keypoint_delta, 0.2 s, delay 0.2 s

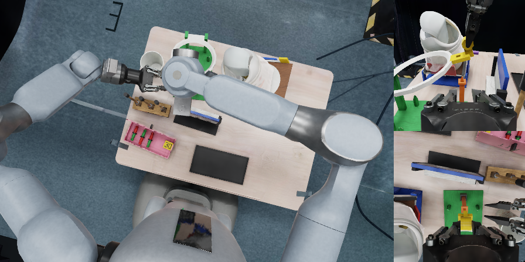R -24 890 198, 2 98 18, -99 0 11, 20. L -83 968 211, 91 41 -10, -11 0 -99, 28. Camera 1138, 0 100 5, 100 0 0

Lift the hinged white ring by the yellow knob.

R499536487482499504522499500 L500500500499500496500500505
